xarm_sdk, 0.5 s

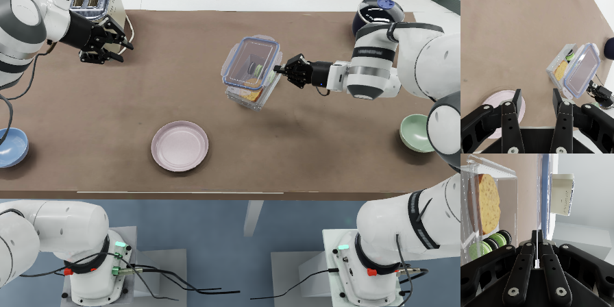R 514 -142 141, 37 89 -26, 6 26 96, 4. L 452 292 273, 26 -59 -77, 31 -70 64, 45. Camera -167 9 911, 45 0 -89, 1 -100 1
right.set_servo_cartesian([514.0, -142.3, 140.8, 105.2, 2.1, 158.3])
right.set_gripper_position(36)
left.set_servo_cartesian([452.0, 292.0, 272.5, 140.2, 0.1, 23.9])
left.set_gripper_position(434)

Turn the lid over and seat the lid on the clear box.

right.set_servo_cartesian([509.7, -154.0, 108.2, 103.1, -0.2, 151.9])
right.set_gripper_position(0)
left.set_servo_cartesian([453.5, 292.0, 271.4, 140.2, 0.2, 24.0])
left.set_gripper_position(438)
